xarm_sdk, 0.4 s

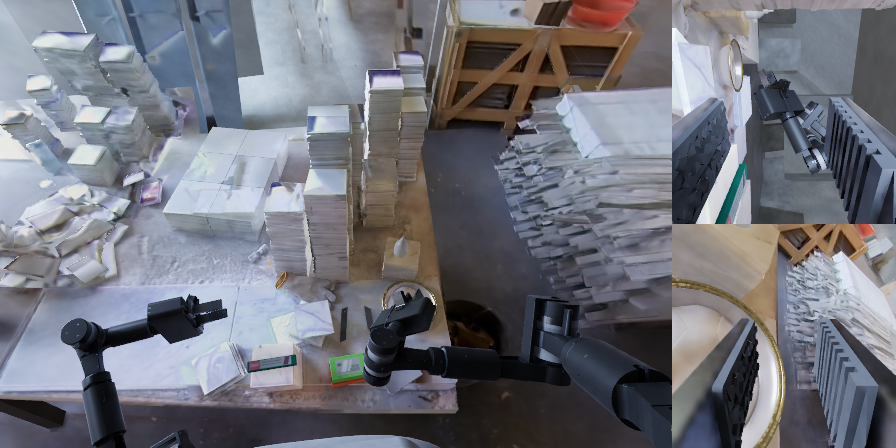R 499 -252 135, 76 -49 -42, -12 -75 66, 24. L 492 235 183, 17 -98 1, 0 1 100, 39. Camera 37 -27 1029, 63 -4 -78, -10 -100 -3
right.set_servo_cartesian([498.7, -251.5, 135.5, 122.4, -39.1, 35.3])
right.set_gripper_position(254)
left.set_servo_cartesian([492.0, 234.6, 182.8, 89.6, -0.2, 10.0])
left.set_gripper_position(419)

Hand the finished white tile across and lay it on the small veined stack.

right.set_servo_cartesian([457.1, -233.7, 132.4, 101.9, -26.8, 67.6])
right.set_gripper_position(258)
left.set_servo_cartesian([491.9, 234.5, 182.6, 89.7, -0.2, 9.9])
left.set_gripper_position(426)
